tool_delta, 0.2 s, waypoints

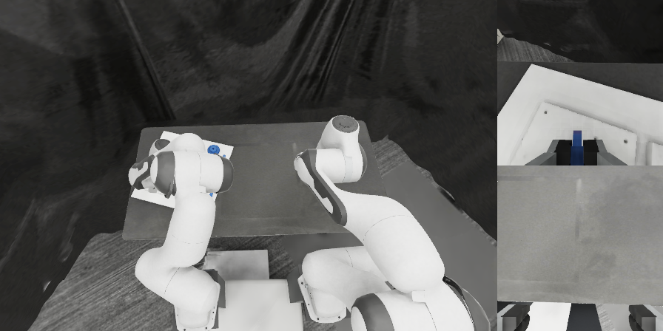R 249 881 449, -1 100 2, 100 1 6, 78. L -453 1146 553, -42 90 -4, -6 1 100, 8. Camera 1197, -1 88 47, 100 1 0

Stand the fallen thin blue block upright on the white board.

R500500500500500500501 L502503494496473505492
